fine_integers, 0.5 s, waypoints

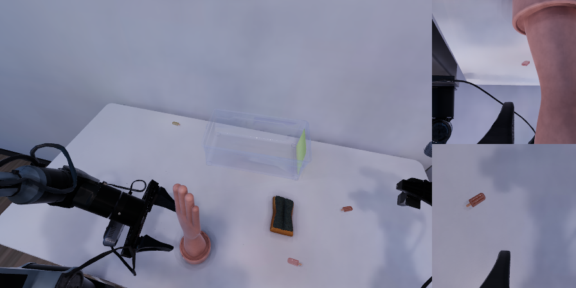R 330 -336 179, 34 -4 -94, -10 -99 0, 71. L 167 155 114, 12 -82 -56, 99 16 -3, 81. Camera 2 5 603, 65 19 -74, 28 -96 0
32997,-33625,17856,30707,-1555,5460,7110,16713,15492,11378,14749,17509,-8109,8055

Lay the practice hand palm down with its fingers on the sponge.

32986,-33625,17851,30707,-1555,5456,7232,17359,11486,8122,14913,17492,-7889,8048
